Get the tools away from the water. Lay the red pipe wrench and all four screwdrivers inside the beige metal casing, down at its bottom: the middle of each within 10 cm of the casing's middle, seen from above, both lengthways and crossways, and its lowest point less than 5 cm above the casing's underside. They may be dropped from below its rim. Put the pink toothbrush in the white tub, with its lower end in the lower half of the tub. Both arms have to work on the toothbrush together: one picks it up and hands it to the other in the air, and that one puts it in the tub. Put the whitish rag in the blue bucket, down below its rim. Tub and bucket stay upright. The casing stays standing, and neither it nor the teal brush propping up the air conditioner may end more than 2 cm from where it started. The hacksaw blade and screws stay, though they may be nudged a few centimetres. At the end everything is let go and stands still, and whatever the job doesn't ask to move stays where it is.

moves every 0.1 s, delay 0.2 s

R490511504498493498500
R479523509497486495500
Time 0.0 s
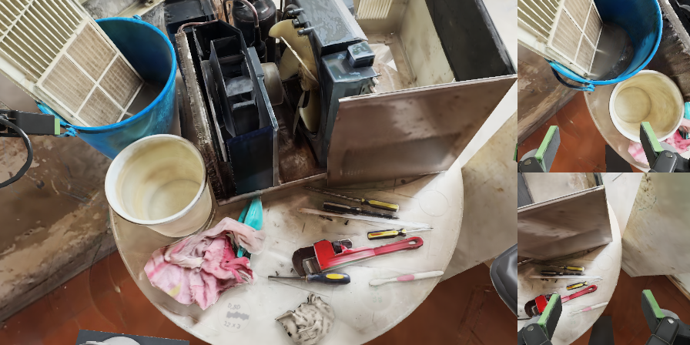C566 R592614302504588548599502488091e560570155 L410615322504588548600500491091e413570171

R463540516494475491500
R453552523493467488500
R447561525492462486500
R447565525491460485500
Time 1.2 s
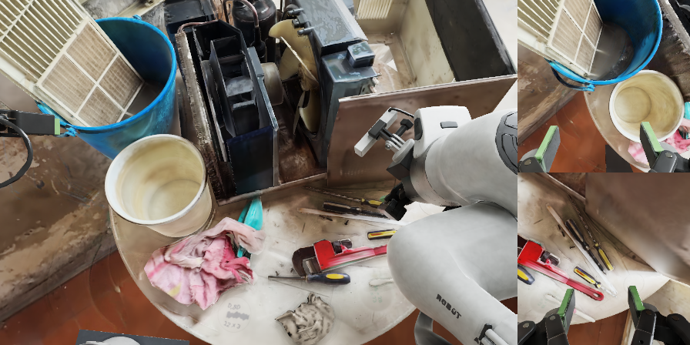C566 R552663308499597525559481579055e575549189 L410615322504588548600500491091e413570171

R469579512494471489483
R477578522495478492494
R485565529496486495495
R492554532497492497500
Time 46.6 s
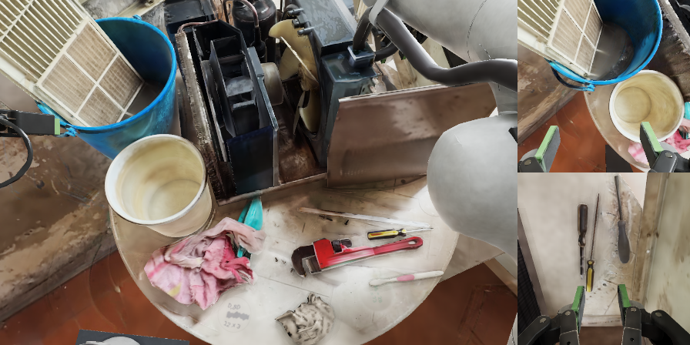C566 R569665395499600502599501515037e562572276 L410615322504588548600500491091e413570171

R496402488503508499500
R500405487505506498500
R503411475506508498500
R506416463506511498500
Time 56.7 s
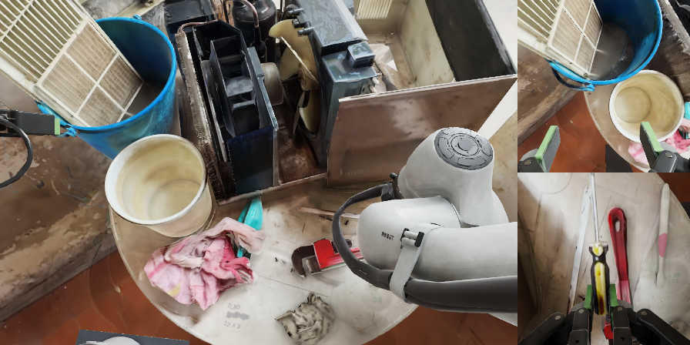C566 R559692300500600500509500400020e564544219 L410615322504588548600500491091e413570171

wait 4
R501483500500498499490
R503466499500496499490
R505440497500492499490
R507418495501489500490
R509403492502488500490
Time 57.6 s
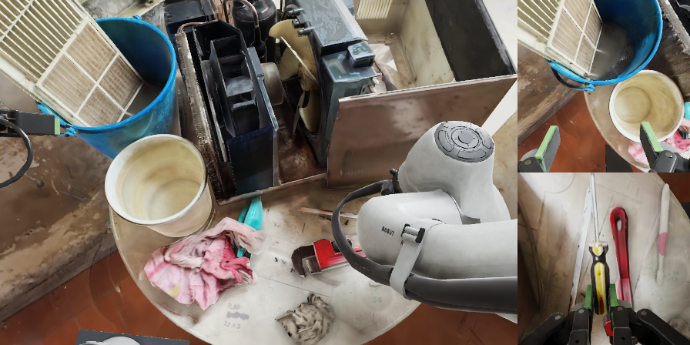C566 R559688301500600498511498401020e564544214 L410615322504588548600500491091e413570171

R510396490503487500490
R509396487503486500490
R509398487502486500490
R509401488501486500490
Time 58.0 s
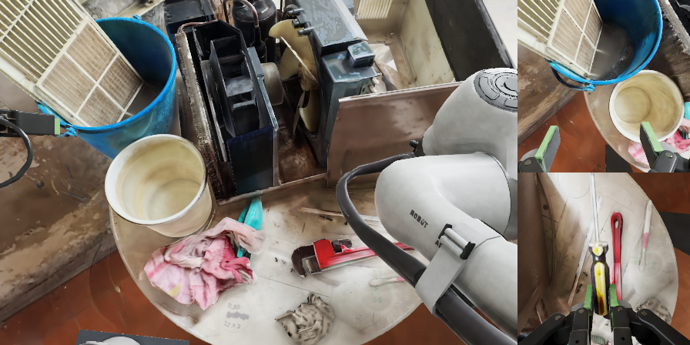C566 R561660301500600499522499402020e564547194 L410615322504588548600500491091e413570171

R510403489501486499490
R512406498501483499490
R513408507501481498490
R514421531501475497490
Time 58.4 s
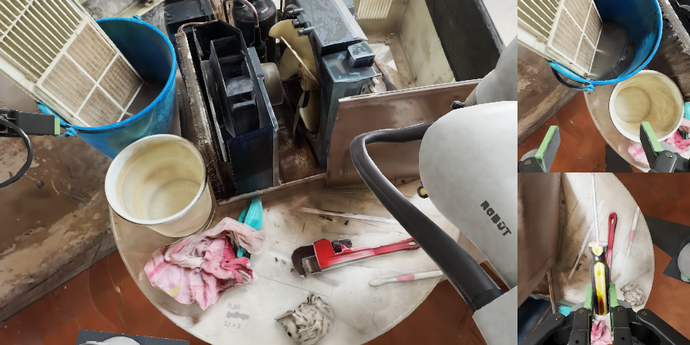C566 R563630299499600501535501406020e565551181 L410615322504588548600500491091e413570171

R515433552501471496490
R514457574500468496490
R514476590499466495490
R512492599499466495490
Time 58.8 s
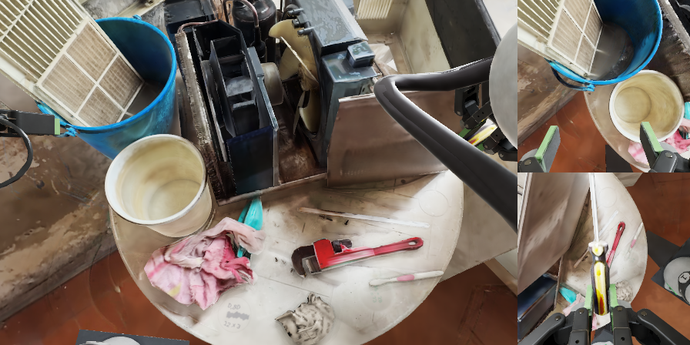C566 R566607309500600507558506419020e567550186 L410615322504588548600500491091e413570171

R510499606501465494490
R506503607502465494490
R504504606503465494490
R501506605504465494490
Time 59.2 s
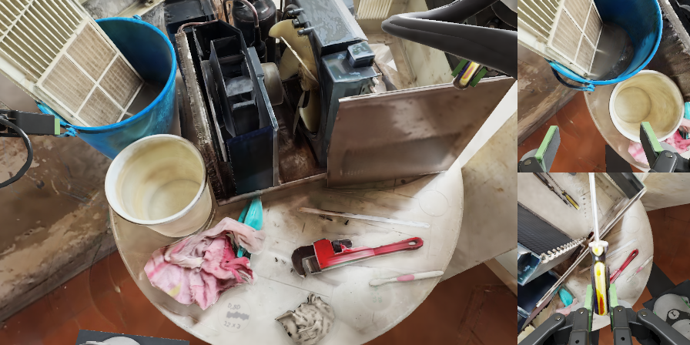C566 R568606336500600508582505443020e568545210 L410615322504588548600500491091e413570171

R499508605505465495490
R496511604505466495490
R494513604504466496490
R493528595501469497490
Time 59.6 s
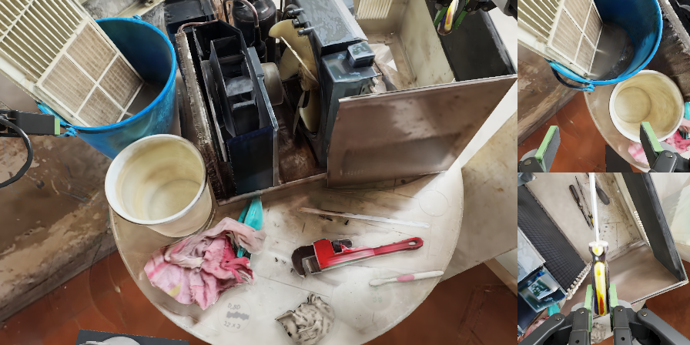C566 R568609364501599513597503475020e567547235 L410615322504588548600500491091e413570171

R494543587498473498490
R497563566494480498490
R500576548490486499490
R502580531490491499490
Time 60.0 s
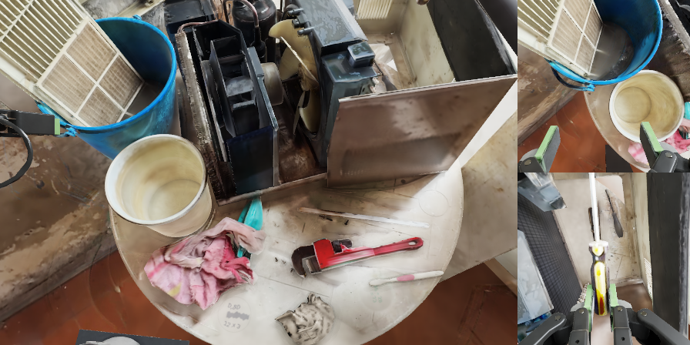C566 R566622388500599512600500503020e566557258 L410615322504588548600500491091e413570171

R503578522491493499490
R505573515494495500490
R507568513497495500490
R509564511500496500490
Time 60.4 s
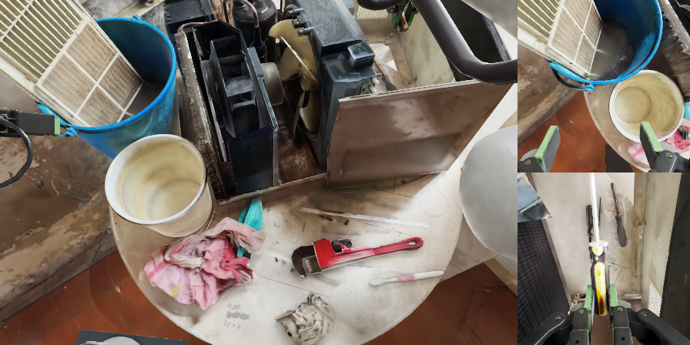C566 R568649394500600499599500510020e565569273 L410615322504588548600500491091e413570171

R509563509502496501490
R507552505502496501490
R505542502502497501490
R502522501502497501490
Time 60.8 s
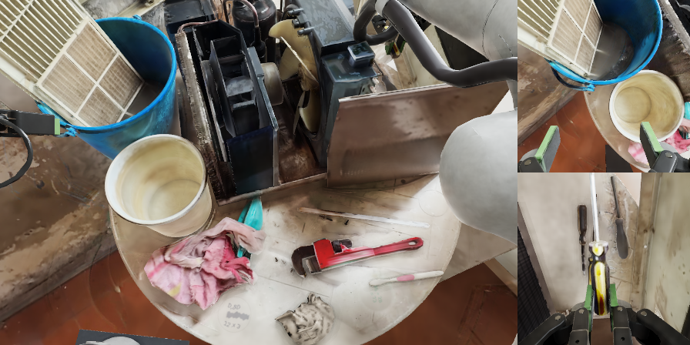C566 R571670396501600498599500513020e566576280 L410615322504588548600500491091e413570171

R500507501502498501490
R498498501502498501516
R498494501503499501516
R498494501503499501516
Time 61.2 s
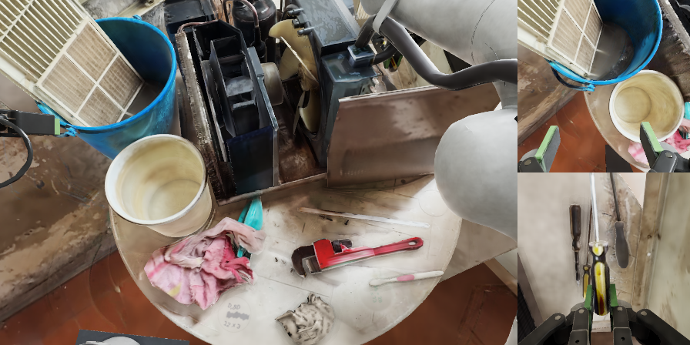C566 R572677396501600498599500514020e567579282 L410615322504588548600500491091e413570171

R498494500502499501507
R498495498
R499496496
R499497496
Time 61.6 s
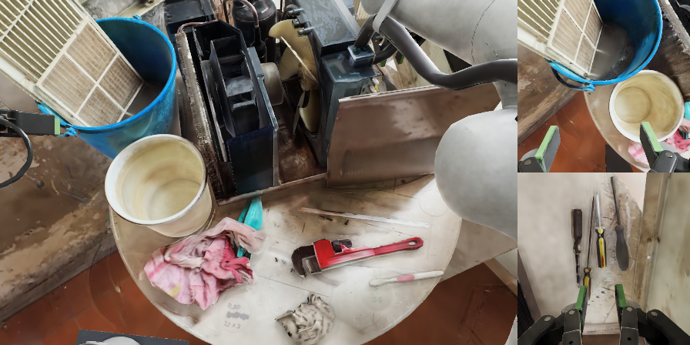C566 R571677397500600499599500515036e567578281 L410615322504588548600500491091e413570171

R500499497
R500500498
hold
hold
